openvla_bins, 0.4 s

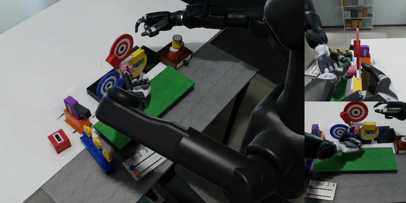R -46 -245 1176, -63 71 -31, -76 -49 43, 21, tips 12 99 167, 13 140 185, -2 93 119, -22 96 123, -41 100 123. L -88 -114 1208, -45 -83 34, 18 29 94, 36, tips 30 103 166, 32 161 174, 30 105 106, 50 108 102, 68 113 99. Camera 1036, 0 -62 -78

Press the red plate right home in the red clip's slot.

128 128 128 127 128 128 76 128 128 128 128 128 128 128 128 128 128 128 128 128 128 128 128 128 128 128 128 128 24 128 128 128 128 128 128 128 128 128 128 128 128 128 128 128
